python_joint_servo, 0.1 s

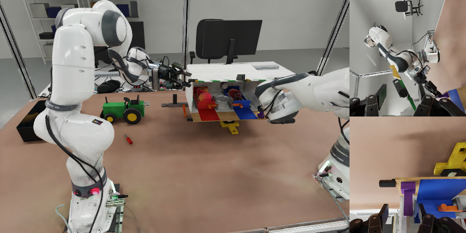R joints -33 -52 101 -155 147 184 114, 363 -342 159, 79 -6 -61, 6 100 -3, 52. L joints -25 19 4 -111 -76 80 -128, 383 91 342, -61 -79 -8, 15 -1 -99, 55. Camera -546 287 723, 84 -11 -53, -13 -99 1
right.servo_j([-0.582, -0.900, 1.767, -2.708, 2.573, 3.212, 1.997])
right.gripper.move(0.052)
left.servo_j([-0.439, 0.338, 0.076, -1.938, -1.330, 1.397, -2.240])
left.gripper.move(0.055)

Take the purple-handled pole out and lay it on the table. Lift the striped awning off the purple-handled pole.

right.servo_j([-0.602, -0.902, 1.774, -2.696, 2.575, 3.190, 1.998])
left.servo_j([-0.442, 0.337, 0.074, -1.940, -1.345, 1.414, -2.240])
